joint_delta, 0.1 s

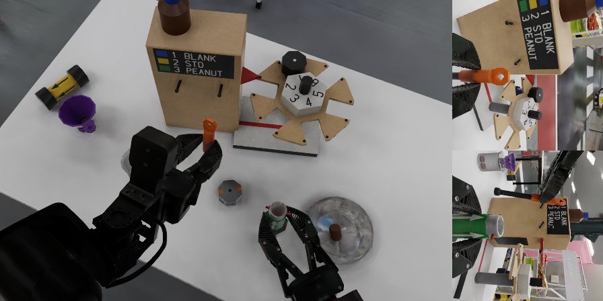R joints -1 -35 46 -96 -21 -22 6, 399 17 104, 64 77 -2, 77 -64 2, 32. L joints 16 2 -10 -155 7 71 15, 433 163 193, 88 -3 -48, -3 -100 0, 18. Camera 158 -4 826, 39 19 -90, 43 -90 0

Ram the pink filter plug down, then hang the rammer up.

R500500500500500500500487 L473484484551543468599486
